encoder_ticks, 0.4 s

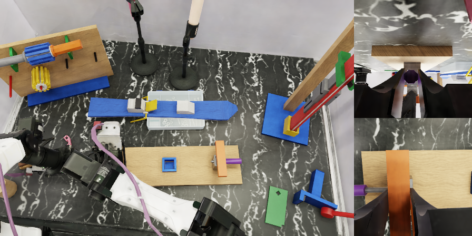R joints 68 130 112 -47 38 53, 263 152 96, 69 9 -72, 13 -99 -1, 26. L joints 16 93 47 -48 29 -80, 248 255 49, 7 -49 -87, 99 12 1, 17. Camera 57 -41 893, 41 3 -91, 10 -100 1
2826,3527,3326,1512,2475,2652,26,2228,3111,2580,1502,2379,1135,17

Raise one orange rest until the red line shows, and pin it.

2828,3520,3362,1473,2479,2654,0,2231,3117,2592,1490,2376,1138,0
